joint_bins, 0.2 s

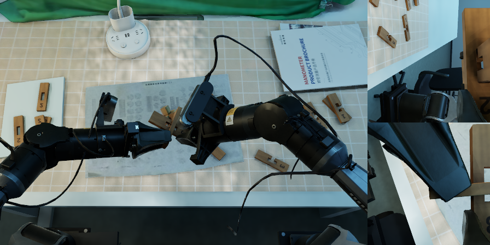R joints 41 78 -66 32 50 -39, 213 0 241, 15 65 -74, 92 -36 -13, 25. L joints -21 65 -36 -86 57 24, 197 46 248, 19 -93 -30, 2 -30 95, 24. Camera -21 -4 855, 38 1 -92, 2 -100 0

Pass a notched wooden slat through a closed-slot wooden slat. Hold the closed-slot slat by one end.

126 129 128 132 129 122 0 128 128 128 128 127 128 0
